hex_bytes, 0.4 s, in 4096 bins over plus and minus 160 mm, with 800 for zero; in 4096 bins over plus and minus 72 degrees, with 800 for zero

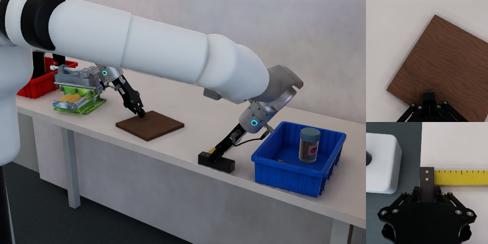R 85 581 1106, -50 81 31, 54 0 84, 24. L -122 588 1396, 54 83 -10, -19 0 -98, 0. Camera 609, 0 40 92, 100 0 0

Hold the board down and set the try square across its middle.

A5E8187EF7D980382BFFF800800800800800800FFF
